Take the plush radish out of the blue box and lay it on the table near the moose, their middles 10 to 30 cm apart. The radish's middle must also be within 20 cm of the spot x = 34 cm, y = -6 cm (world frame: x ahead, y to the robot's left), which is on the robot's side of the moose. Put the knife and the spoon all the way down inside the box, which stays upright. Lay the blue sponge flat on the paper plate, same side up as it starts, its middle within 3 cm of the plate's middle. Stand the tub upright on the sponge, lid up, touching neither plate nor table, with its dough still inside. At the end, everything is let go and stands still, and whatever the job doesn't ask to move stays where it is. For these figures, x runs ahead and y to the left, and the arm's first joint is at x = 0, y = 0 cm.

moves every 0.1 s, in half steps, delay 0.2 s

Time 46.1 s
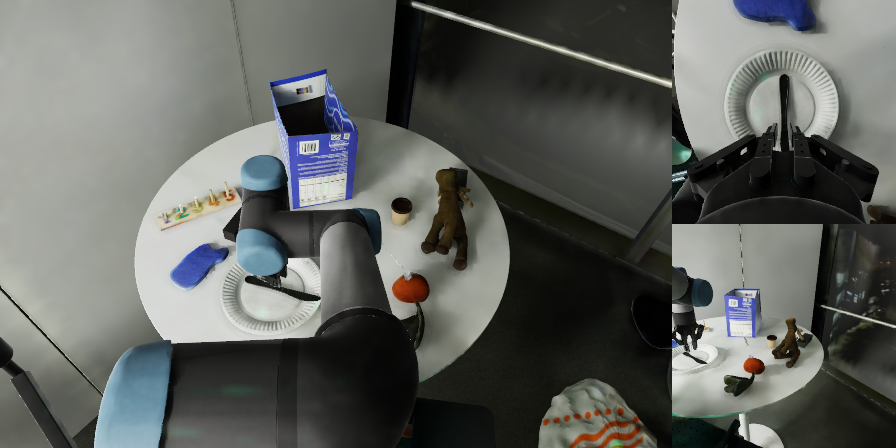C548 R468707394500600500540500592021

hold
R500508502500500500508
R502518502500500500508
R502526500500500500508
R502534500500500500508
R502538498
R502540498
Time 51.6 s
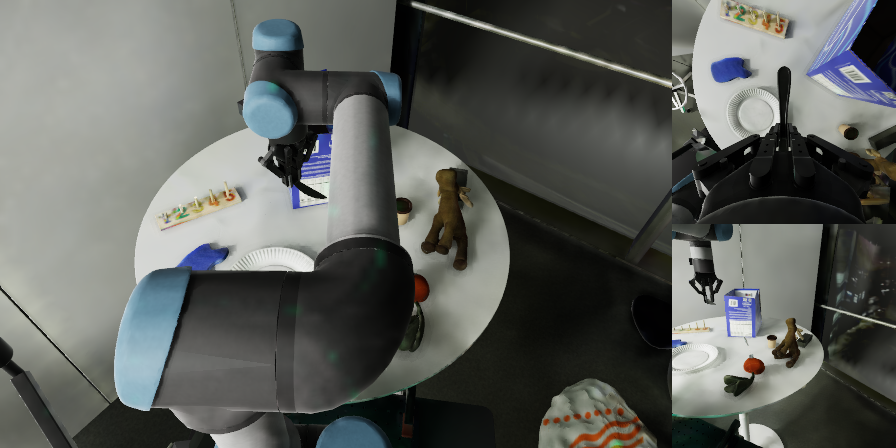C548 R476660424501600500573499568013

R505492505
R503498505
R501500504
R502502502
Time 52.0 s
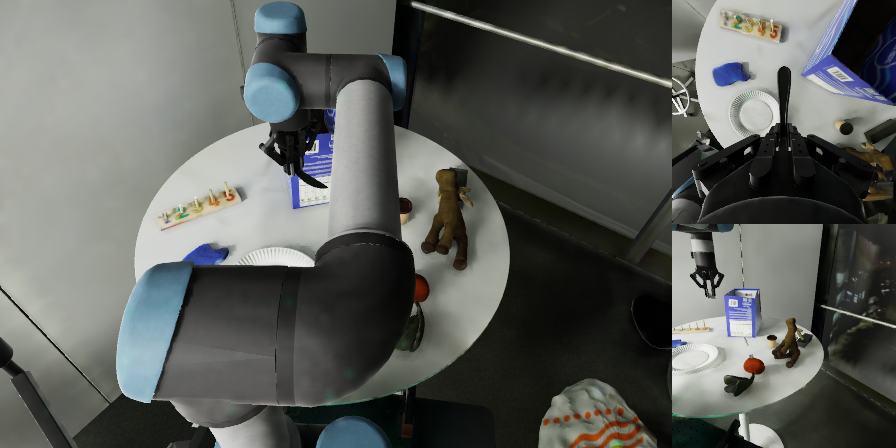C548 R477657425500600500575500566013

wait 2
R501498508498502500490
R501492529498504500490
R503482560500510498490
R504472596500516498490
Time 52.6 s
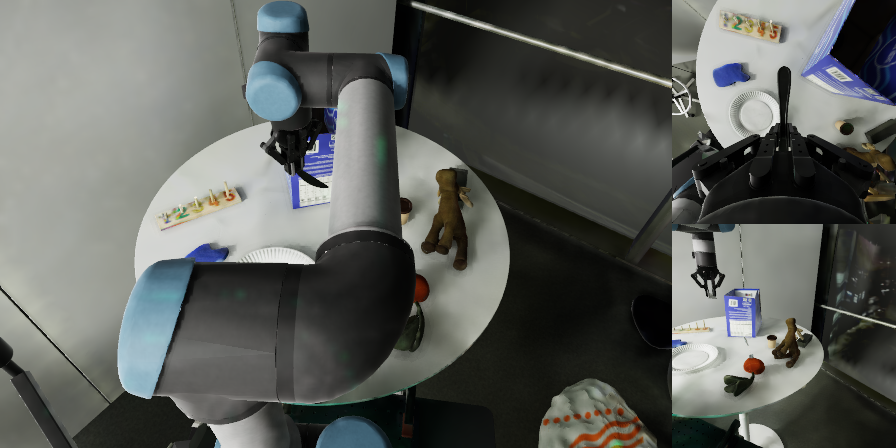C548 R477657426500600500575500566013

R508466634500524498490
R508466666500530500490
R509470691500534500490
R511480705500538500490
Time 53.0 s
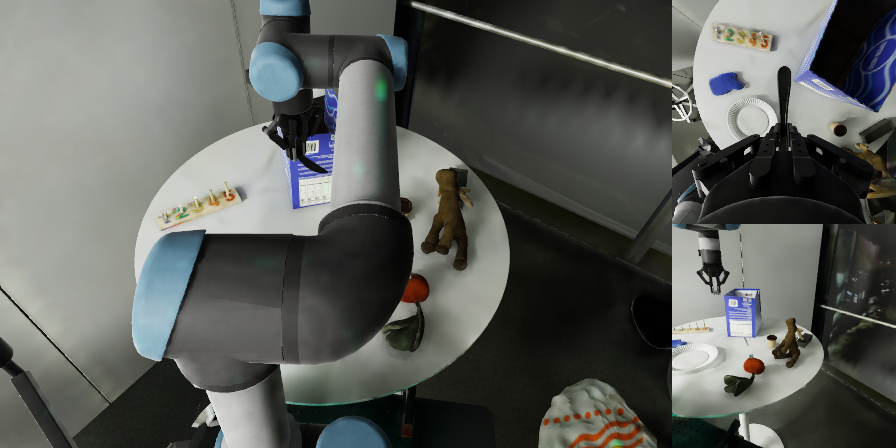C548 R478654438500600500580500560013

R512492710500538500490
R513506706500540500490
R513520694500538500490
R511530673500536500490
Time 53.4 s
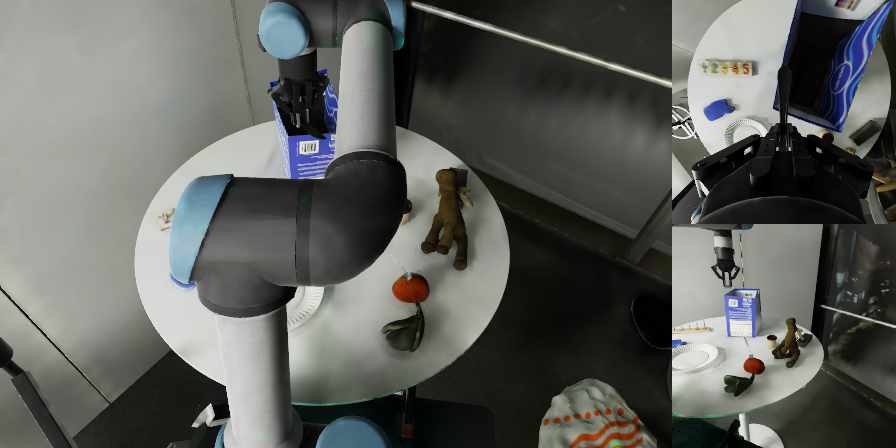C548 R479652463500600500588500547013

R509536648500532500490
R508536620500528500490
R506530587500520500490
R504520556500514500490
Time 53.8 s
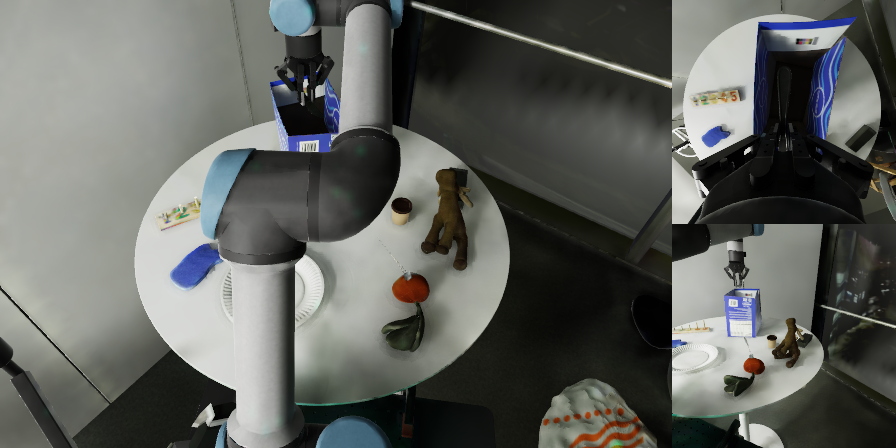C548 R481655483500600500594500534013

R500512531500508500490
R499508514
R499504506
hold
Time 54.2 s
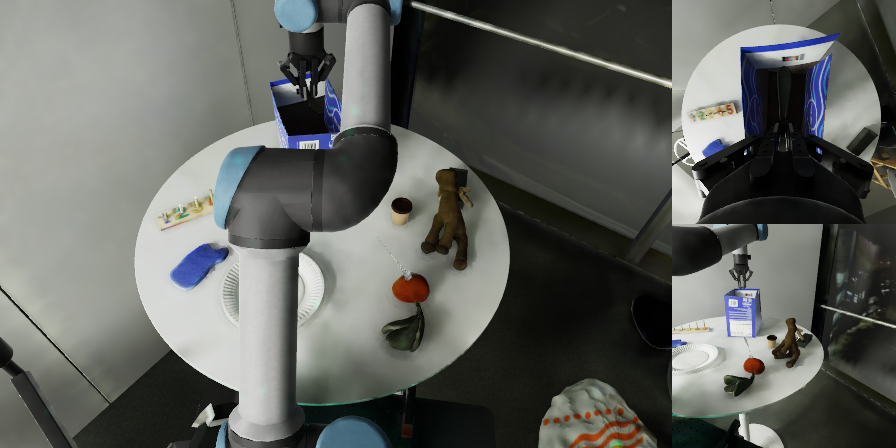C548 R481657489500600500596500529013

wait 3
R498510500
R498520502
R498530500
R498536500
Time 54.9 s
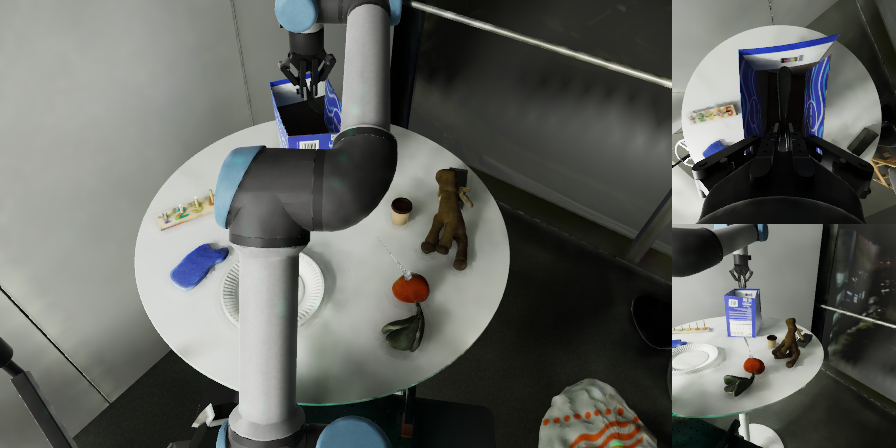C548 R481658490500600499596500528013

R498540498
R498540498
R498540498
R498538498
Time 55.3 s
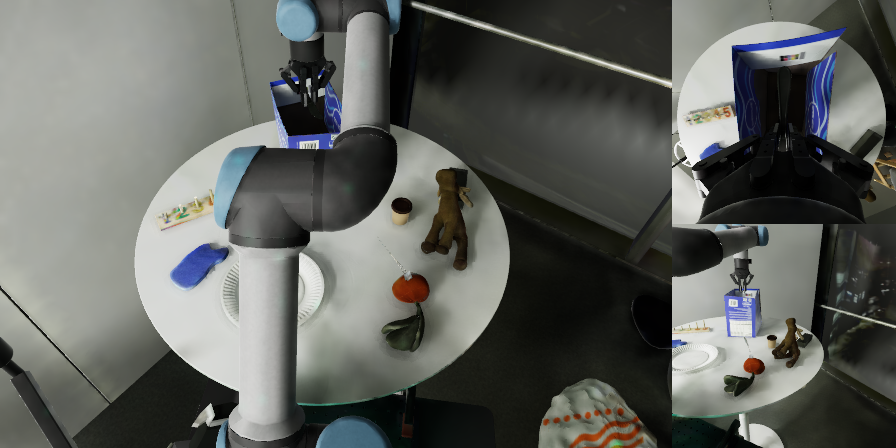C548 R481664490500600499596501528013

R499538496
R499538496
R499538496502500498490
R501538496
